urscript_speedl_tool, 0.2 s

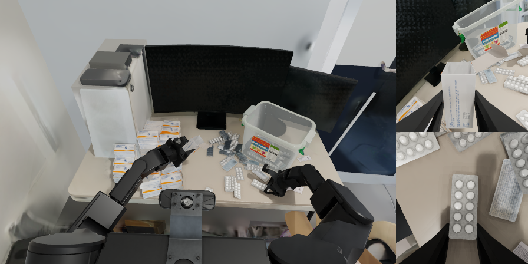R 324 930 623, -42 87 26, 52 0 85, 34. L -24 718 678, 70 25 66, 55 40 -73, 39. Camera 945, 1 69 73, 100 -1 0

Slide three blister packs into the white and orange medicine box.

speedl(in_tool([-0.001, 0.001, -0.002, 0.00, -0.01, -0.01]), a=5) # right
rq_move(189) # right
speedl(in_tool([0.014, 0.024, 0.031, -0.01, 0.02, 0.62]), a=5) # left
rq_move(161) # left
